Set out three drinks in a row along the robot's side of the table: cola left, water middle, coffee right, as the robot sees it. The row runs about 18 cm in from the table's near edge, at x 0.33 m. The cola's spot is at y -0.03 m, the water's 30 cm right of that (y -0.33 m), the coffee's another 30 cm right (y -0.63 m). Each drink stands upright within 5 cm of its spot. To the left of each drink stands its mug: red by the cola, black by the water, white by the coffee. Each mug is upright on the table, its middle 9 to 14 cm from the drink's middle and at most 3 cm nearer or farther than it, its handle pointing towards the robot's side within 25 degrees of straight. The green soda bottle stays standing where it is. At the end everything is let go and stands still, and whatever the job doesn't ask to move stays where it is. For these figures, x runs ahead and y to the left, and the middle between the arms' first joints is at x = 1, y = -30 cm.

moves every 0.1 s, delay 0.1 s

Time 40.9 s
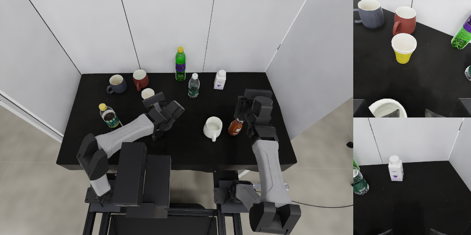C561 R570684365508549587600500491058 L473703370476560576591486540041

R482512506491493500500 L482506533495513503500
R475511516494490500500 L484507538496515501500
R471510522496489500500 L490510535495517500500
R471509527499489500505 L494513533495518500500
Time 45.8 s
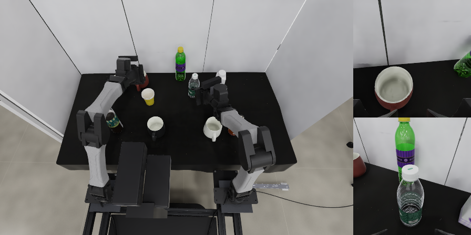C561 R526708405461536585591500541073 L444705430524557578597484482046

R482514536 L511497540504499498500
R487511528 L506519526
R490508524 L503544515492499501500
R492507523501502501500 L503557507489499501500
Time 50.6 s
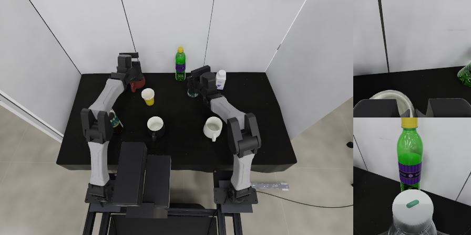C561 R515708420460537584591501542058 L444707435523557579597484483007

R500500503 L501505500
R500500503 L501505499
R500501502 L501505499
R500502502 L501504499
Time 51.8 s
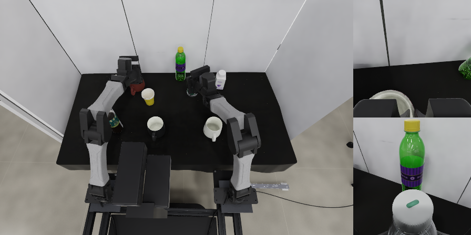C561 R513708418459536584590501544058 L443712428522562575597484484007

R492488468500497500490 L478468475504497499493
R493481465502497500490 L472468469503497499493
R495481473502498501490 L477474478503497500493
R494484472502498501490 L474479482502498500493
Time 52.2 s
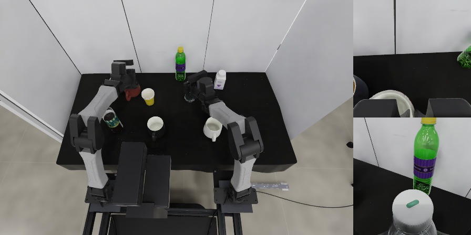C561 R509707409455537582588501548058 L436704419521561576598484487007

R494489471 L471485481
R494494464500498500490 L465491474
R495496471 L471492479
R495495472500499500490 L470490482500499500493
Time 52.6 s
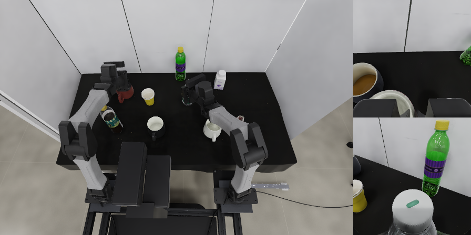C561 R505705401452536580586501552058 L427702412519561577598484488007

R496494471501499500490 L470489482
R495496465500498500490 L466492476
R497496472 L472494481
R496498473501499500490 L471497480
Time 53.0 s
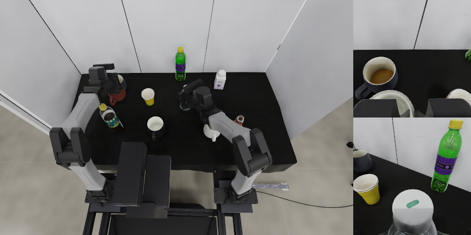C561 R502704393448536578583500556058 L416699407518560578598484490007

R497501473501499500490 L472500477
R496505467500498500490 L469504472498502500493
R497504474 L475502478
R497502475 L474500478
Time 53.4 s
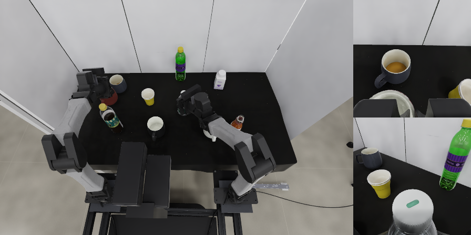C561 R499705386445536576581500559058 L408699401518560578598484490007

R497501474501500501490 L474499476500501500493
R495503468 L472501471
R497502474 L476500477499500499493
R497504474500501501490 L479503474499499500493
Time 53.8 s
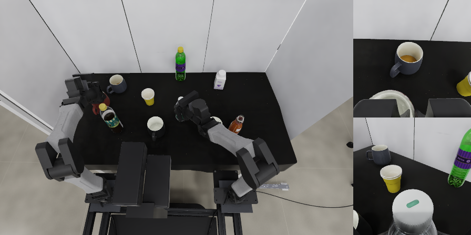C561 R495707376442536573578500562058 L397700393515560579599485493007

R498505474500501501490 L484507469498498499493
R498507470 L484511461498497499493
R497507471500501500490 L489513459498495498493
R498507476 L492514460498493499493
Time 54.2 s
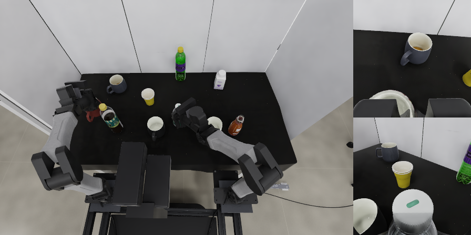C561 R492708368440536571577500564058 L392703382512561578599484497007

R502505482500502501490 L497514464499493499493
R506504488500503501490 L498510475499494500493
R507507492500503501490 L496510481499492500493
R507509494 L496511486499491500493
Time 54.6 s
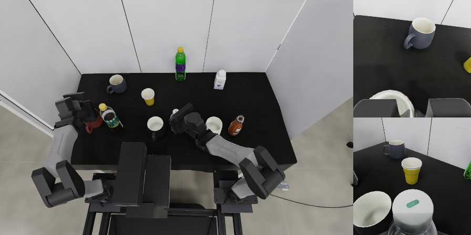C561 R490710364439535571576500565058 L393706372509562578599485501007

R506512494 L497512486499491499493
R506513494 L498512488498491499493
R506512495 L498508493499493499493
R506513497 L497507498500495499493
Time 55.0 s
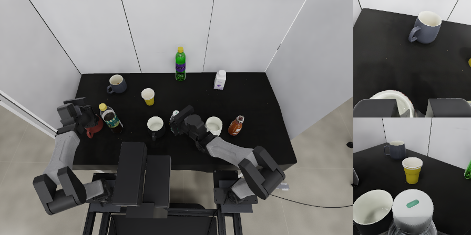C561 R490711363439534571576500565058 L392710367504563578599485507007

R507515497 L497507501500496499493
R507517497498502498490 L498509501
R507521496498502498490 L499511501
R507523496497502497490 L498513500
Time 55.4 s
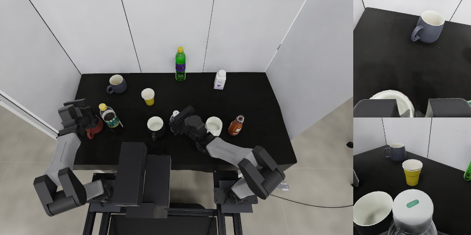C561 R490711363438532572576500565058 L392711367503562578598485509007

R508522496497502497490 L498512500
R507519496497502497490 L498510501
R507515496498502498490 L499508501
R507514496498502498490 L499507501
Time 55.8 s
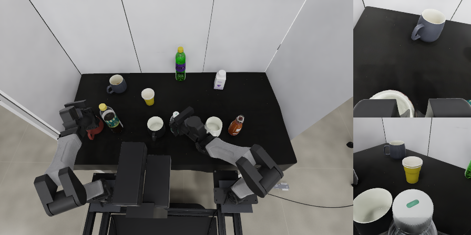C561 R490712363438532572576500565058 L392712367502561579599485509007

R507515496498502498490 L499508500498498499493
R507516496497502498490 L499509499497498499493
R507514496497502497490 L499509499497498499493
R505509498498502498490 L499508499497498499493
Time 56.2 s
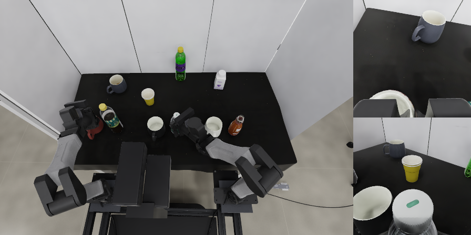C561 R491715362439533572576500565058 L392712367502561579598485509007

R503503500 L500507499
R501502500 L500504499
L501502500
R500502499
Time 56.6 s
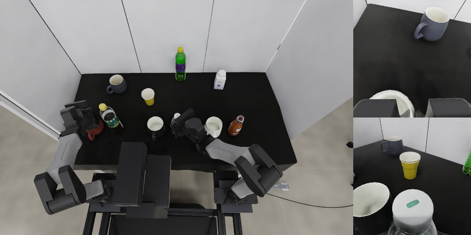C561 R492716362440534573577500563058 L391714367501563578598485511007

R500502499
hold
hold
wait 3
R501501499499500500517 L500499500500501500533
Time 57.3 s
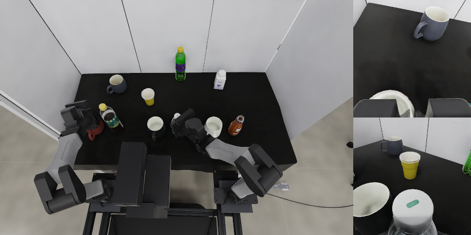C561 R492716362440534573577500563058 L392714367501563578598485511007

R501501498499500500517 L500498500500501500533
R507500490499499500517 L500491500500500500530
R514501482 L501487497499500499508
R524502470497500498500 L501482495
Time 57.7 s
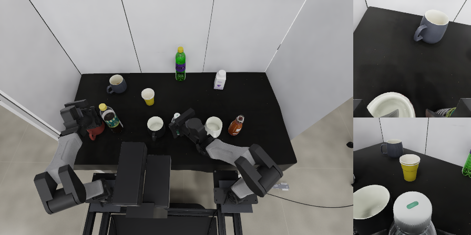C561 R492715361440532573577500563075 L391712369500560580598485511041

R529501464497501497500 L502482491496500499500
R528504466496501496500 L503486487495500499500
R532507467491506493500 L504490479494500499500
R537512468487510490500 L504493471493499500500
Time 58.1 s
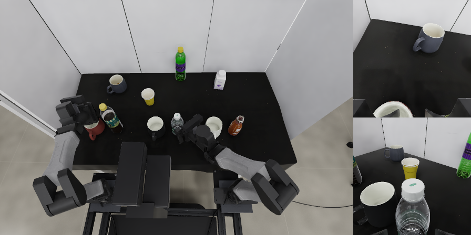C561 R499708353440528575578500563075 L391704370500558582599486510040

R539515470485512489500 L504496469492499500500
R545518470482514488500 L506497465492498501500
R549521469480516487500 L508498462491497501500
R547521471480515487500 L509501462491497501500
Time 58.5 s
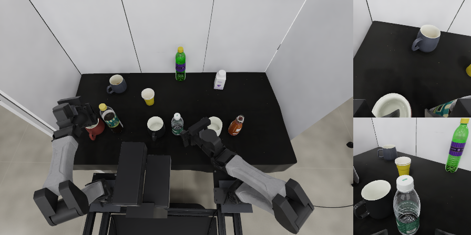C561 R509705346449535579585502553075 L392699364498558582599488511040

R547512472481515488500 L515505460490496500500
R548506473482516489500 L520511458489495500500
R546506474483515489500 L520517459488494499500
R548506473482515490500 L522522458487493500500
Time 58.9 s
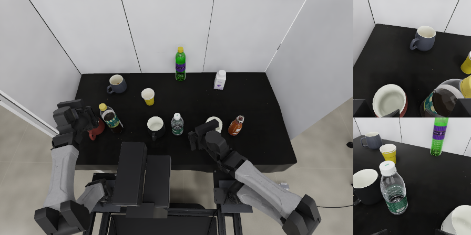C561 R519703340461545580591504542075 L398693356496556583599491511040

R548508473482515490500 L520525460486491501500
R546508473483514490500 L519526462486491502500
R538508475485511491500 L510525466487491502500
R533508477486509492500 L503524470488490502500
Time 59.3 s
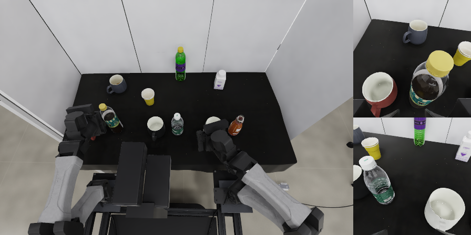C561 R528701337472554580595504531075 L407694351494558581599493513040

R530508480487508493500 L501523473488491502500
R527506481489507494500 L502522475489492502500
R524504483491506495500 L502521476490493502500
R521503484492505496500 L500520477490494502500
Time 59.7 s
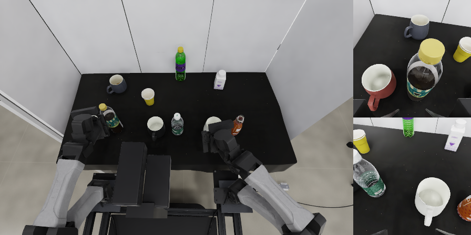C561 R534701333480560577597503523075 L410695347489560579598495518040

R520502485492505496500 L498519478490494502500
R518502485492504496500 L498520479490495502500
R517502485492504496500 L499519479491495502500
R515502486493503496500 L498517481492496502500
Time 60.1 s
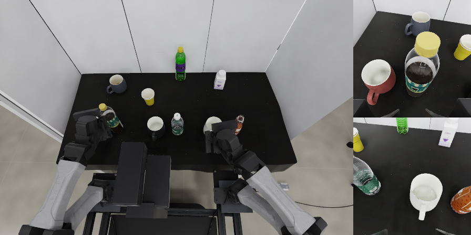C561 R537700332484563576598502519075 L412696345486562578598496521040

R513503487494503497500 L496517483492496502500
R511504489494502497500 L494518484491496502500
R510504490495502497500 L494518485491497502500
R510503491495501497500 L495518485491498502500
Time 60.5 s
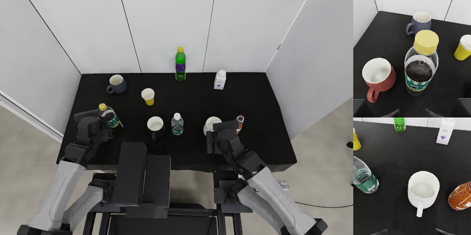C561 R538700331485564576598502518075 L412695344485561578597496522040

R509503491495501497500 L496517486491498502500
R508503492496501497500 L496516487492499502500
R505503493497500498500 L497512490494499501500
R503503494497499498500 L498507494497500501500
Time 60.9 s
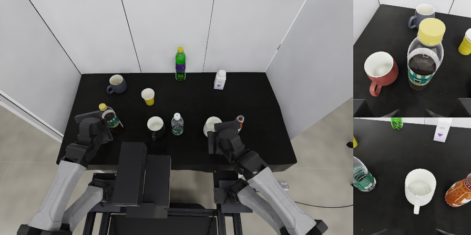C561 R540700330487566574599501516075 L411699341483566573597498524040

R502502497 L499502498
hold
L500498502
R498500501 L500498502
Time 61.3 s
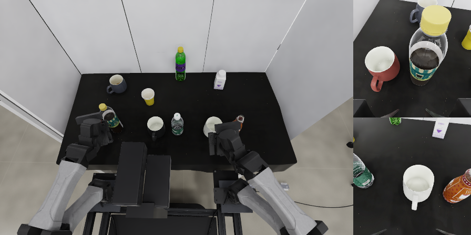C561 R541701329488568573599500516075 L411700340483567572597499524040

R498500501 L501498502
R498500501 L501498502
L501498502
L500498502
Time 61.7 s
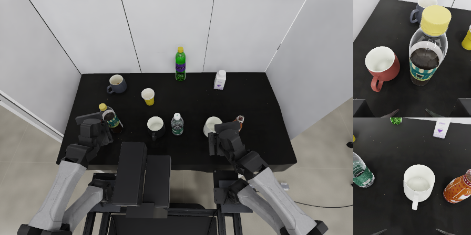C561 R541701329488568572599500517075 L411700340483567572597499524040

L501498502
L501498502
L501498502
L501499502
L500499501
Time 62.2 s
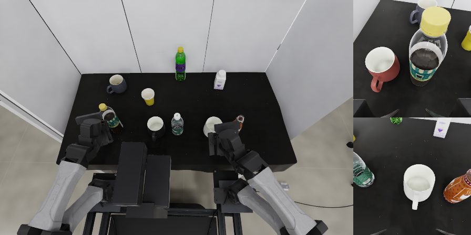C561 R541701329488568572599500517075 L411700340483567572597499524040

hold
hold
hold
hold
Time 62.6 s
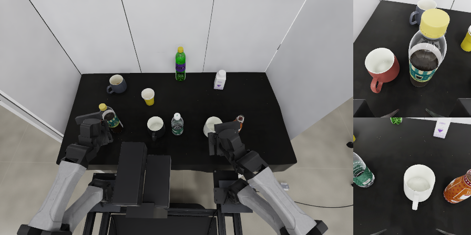C561 R541701329487568572599500517075 L411700340483566573597499524040

hold
hold
hold
hold
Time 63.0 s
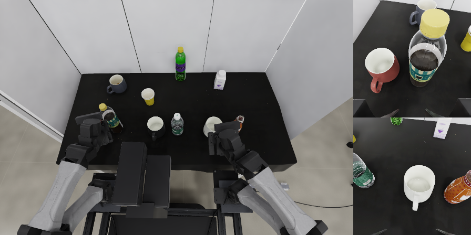C561 R541701329487568573599500517075 L411700340483566573597499524040

done
